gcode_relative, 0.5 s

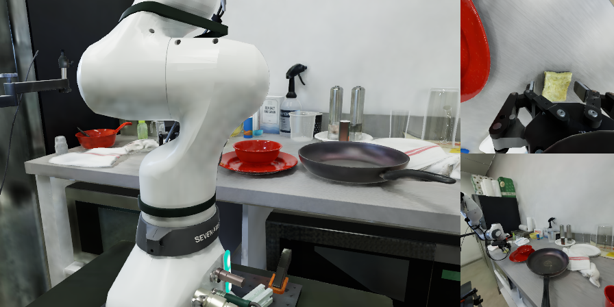R 533 313 16, 14 11 -98, -61 80 0, 76. Camera -423 -255 328, 89 37 -25, 38 -93 -1

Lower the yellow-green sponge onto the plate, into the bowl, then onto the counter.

G91 G1 X-0.3 Y0.5 Z0.2 A0.3 B0.2 C0.1 S22.1
